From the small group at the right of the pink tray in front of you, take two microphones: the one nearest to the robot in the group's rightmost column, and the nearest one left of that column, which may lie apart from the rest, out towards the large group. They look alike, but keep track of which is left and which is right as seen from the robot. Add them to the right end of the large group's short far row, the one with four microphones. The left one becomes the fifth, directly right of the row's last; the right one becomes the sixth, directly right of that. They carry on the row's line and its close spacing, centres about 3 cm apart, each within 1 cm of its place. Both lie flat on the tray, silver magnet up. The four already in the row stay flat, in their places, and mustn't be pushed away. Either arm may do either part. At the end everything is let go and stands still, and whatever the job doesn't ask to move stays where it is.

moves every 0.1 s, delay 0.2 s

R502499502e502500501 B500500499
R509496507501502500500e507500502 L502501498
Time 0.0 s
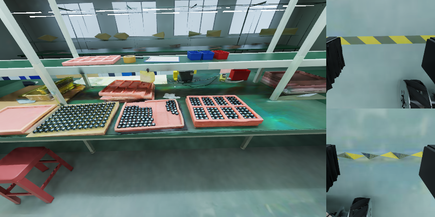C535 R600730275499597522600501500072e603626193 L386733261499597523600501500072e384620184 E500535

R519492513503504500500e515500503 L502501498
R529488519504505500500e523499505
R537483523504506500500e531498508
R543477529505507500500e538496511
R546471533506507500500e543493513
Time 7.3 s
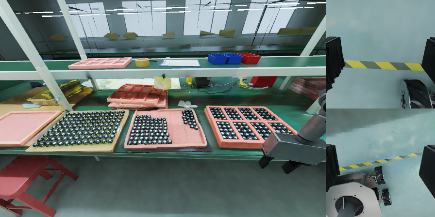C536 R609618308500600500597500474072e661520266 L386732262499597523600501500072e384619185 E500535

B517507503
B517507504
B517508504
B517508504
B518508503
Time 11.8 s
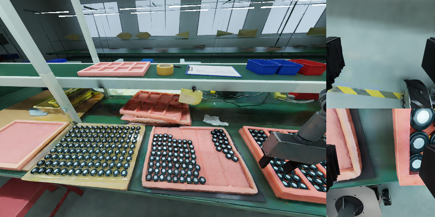C534 R611617310500600500597500476072e663518269 L389730260499597523600501502072e388617182 E500535

B517508503
B517508503
B517508503
B517508503
B517508503
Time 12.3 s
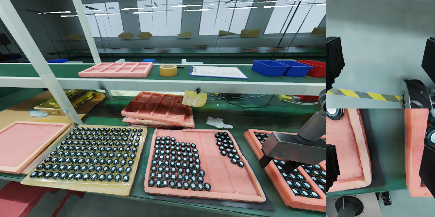C535 R611619308500600500597500475072e664520267 L389732259499597523600501501072e388620182 E500535

B517507503
B518507504
B518507504
B518508503
B517508503
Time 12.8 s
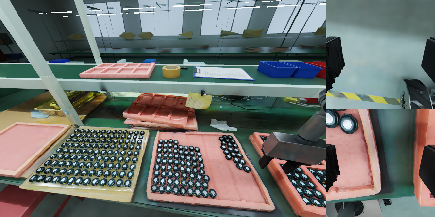C535 R612621310500600500597500475072e664522268 L389734262499597523600501500072e388622185 E500535

B517508503
B517508503
B517508504
B517508504
B517507504
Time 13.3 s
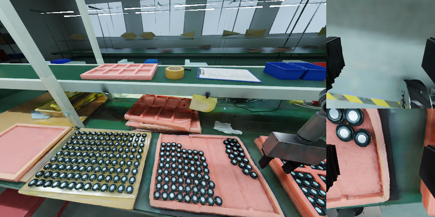C535 R613615309500600500597500475072e665517267 L391729261499597523600501501072e389616184 E500535

B517507503
B517507503
B517508503
B518508503
B518508503
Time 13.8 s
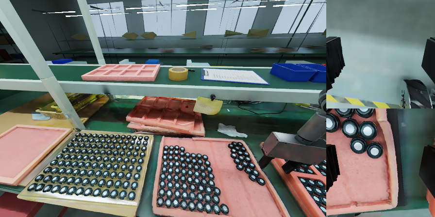C535 R608616308500600500596500473072e660518265 L385730263499597523600501499072e383617186 E500535

B518508503
B513506503
B508504502
hold
hold
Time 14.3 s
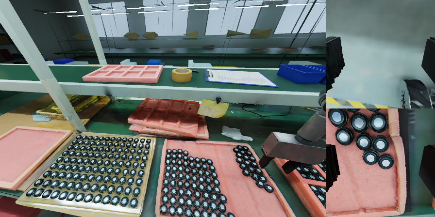C535 R613613310500600500597500475072e666515269 L391727263499597523600501500072e389614186 E500535

hold
hold
R497503496497501500471
R494507491494502500471
R491516484491504501493
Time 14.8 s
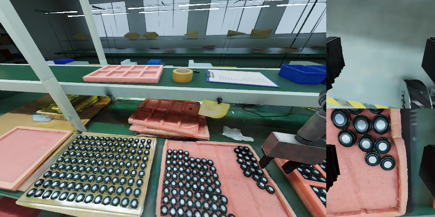C535 R609619311500600499597500474062e661520270 L387732264499597523600501500072e386619187 E500535

R489523480489506503500
R492530483491504502500
R495535488494502501500
R498529493497501500500
R501521497
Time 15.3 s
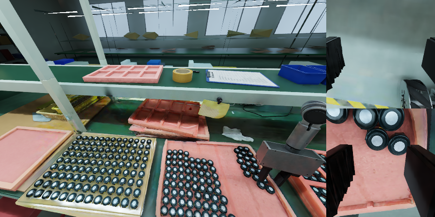C535 R603627301496599485595499468045e656521274 L385731262499597523600501500072e384618185 E500535

R501510499
R500502499
hold
hold
hold
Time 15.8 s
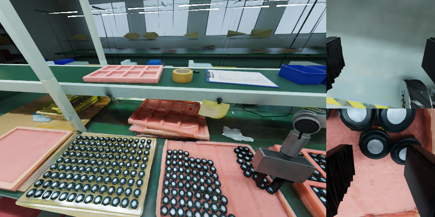C535 R602636300495598483594499467045e654523278 L385731262499597523600501500072e384618185 E500535

R500503500
R500507500
R500505500
R500502500
R500502500
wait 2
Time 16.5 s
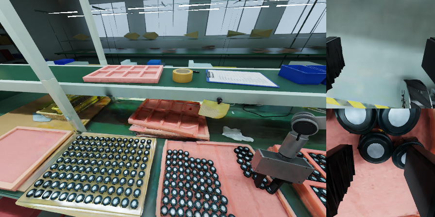C535 R602638300495598483594499467045e653524279 L385731262499597523600501500072e384618185 E500535

hold
R498500496
R497500492
R497499491
R496499490
R496500490
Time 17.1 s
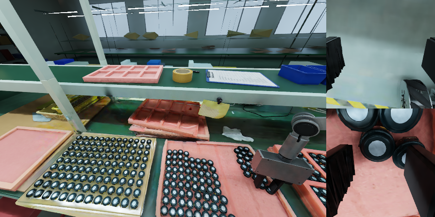C535 R601638299495599484594499467045e653523279 L385731262499597523600501500072e384618185 E500535

R497500490
R497500490
R497501490
R497500491
R496500491
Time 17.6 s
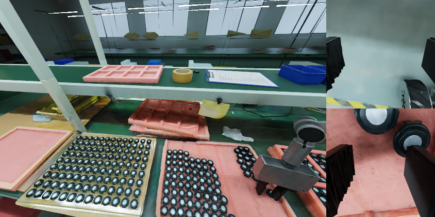C535 R599638293495599483594499467045e654523278 L385731262499597523600501500072e384618185 E500535

R498493494
R500486499
R504478503
R510473505
R505484505
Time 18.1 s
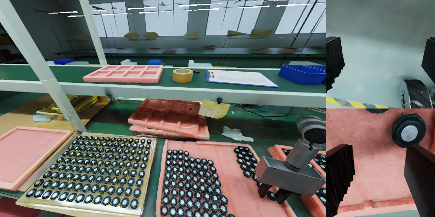C535 R599634290496598483594498467045e655521276 L385731262499597523600501500072e384618185 E500535

R500497502
hold
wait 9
R500503503500500501495
R499506507500500501495
R499510509
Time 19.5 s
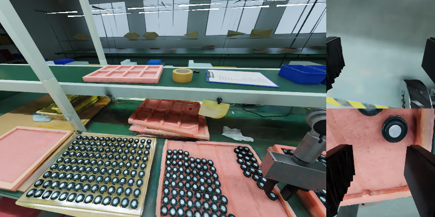C535 R601628291496598483594499467045e658521272 L385731262499597523600501500072e384618185 E500535

R499514509
R500514505
R501514501
R500508500
hold
